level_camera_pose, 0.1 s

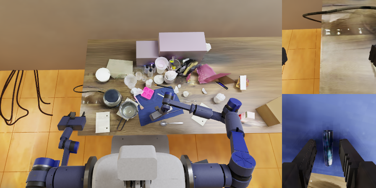R 124 1292 319, -6 99 9, 88 1 47, 22. L -436 1198 306, -1 64 77, 100 1 0, 82. Camera 1310, 0 94 35, 100 0 0
R531823330494599509588501547022 L391800327499564577600501500082

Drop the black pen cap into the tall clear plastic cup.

R531824330494599508588501547021 L391800326
